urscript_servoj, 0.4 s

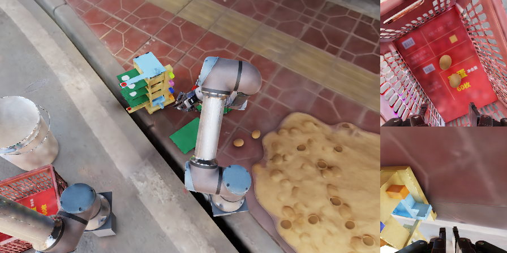R joints 74 -42 108 -142 -43 -132, 596 -130 236, 4 76 -65, -93 -20 -30, 12. L joints 156 -65 117 -127 -93 -191, 78 761 303, -6 -26 -96, 98 -21 0, 60. Camera -335 -2 1546, 51 -13 -85, -14 -99 6
servoj([1.2867, -0.7376, 1.8926, -2.4781, -0.7472, -2.2974]) # right
rq_move(220) # right
servoj([2.7157, -1.1382, 2.0382, -2.2214, -1.6241, -3.3364]) # left
rq_move(80) # left

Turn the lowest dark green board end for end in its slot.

servoj([1.3096, -0.6628, 1.9544, -2.1738, -0.2294, -2.0954]) # right
